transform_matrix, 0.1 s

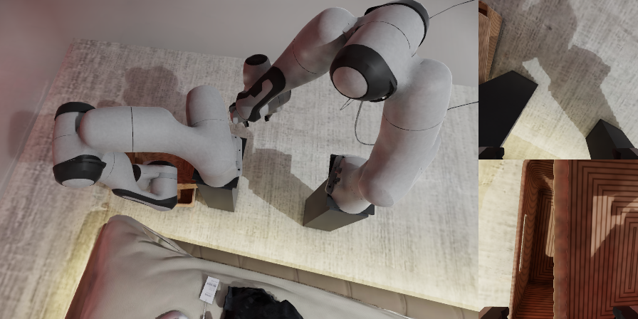R 56 -507 253, -13 10 -99, -95 -29 10, 69. L -212 -140 507, 23 10 -97, -49 87 -2, 71. Camera 319 -104 1493, -34 -7 -94, -20 98 0
right matrix: 0.272 -0.953 -0.134 0.056 -0.953 -0.286 0.101 -0.507 -0.134 0.101 -0.986 0.253; gripper: 0.069
left matrix: -0.840 -0.492 0.227 -0.212 -0.482 0.870 0.103 -0.140 -0.248 -0.023 -0.968 0.507; gripper: 0.071

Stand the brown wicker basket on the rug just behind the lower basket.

right matrix: 0.269 -0.956 -0.117 0.057 -0.956 -0.280 0.090 -0.508 -0.118 0.088 -0.989 0.246; gripper: 0.070
left matrix: -0.847 -0.452 0.279 -0.223 -0.440 0.891 0.110 -0.176 -0.299 -0.029 -0.954 0.489; gripper: 0.072
